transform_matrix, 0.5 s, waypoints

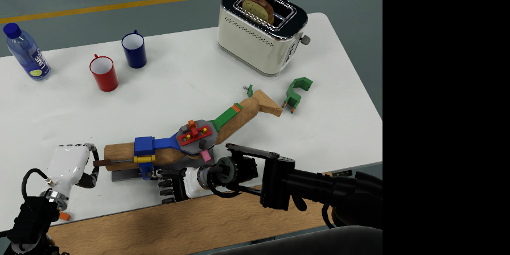R 387 94 78, 57 82 5, 8 0 -100, 19, tips -58 127 175, -65 171 193, -64 126 142, -82 132 131, -102 138 120. L 425 207 119, 23 -50 -84, 95 -8 31, 13, tips 20 128 183, 22 179 192, 28 136 142, 50 141 136, 71 145 129. Camera 98 30 867, 46 -8 -89, -17 -99 0
right matrix: 0.817 0.077 0.571 0.387 -0.573 0.003 0.820 0.094 0.061 -0.997 0.047 0.078; gripper: 0.019; thumb: -0.058 0.127 0.175; index: -0.065 0.171 0.193; middle: -0.064 0.126 0.142; ring: -0.082 0.132 0.131; little: -0.102 0.138 0.120
left matrix: 0.218 0.949 0.230 0.425 0.863 -0.077 -0.500 0.207 -0.456 0.307 -0.835 0.119; gripper: 0.013; thumb: 0.020 0.128 0.183; index: 0.022 0.179 0.192; middle: 0.028 0.136 0.142; ring: 0.050 0.141 0.136; little: 0.071 0.145 0.129

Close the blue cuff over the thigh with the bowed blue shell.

right matrix: 0.818 0.075 0.571 0.387 -0.572 0.003 0.820 0.094 0.060 -0.997 0.046 0.078; gripper: 0.000
left matrix: 0.221 0.949 0.227 0.425 0.860 -0.080 -0.504 0.205 -0.460 0.306 -0.833 0.120; gripper: 0.000
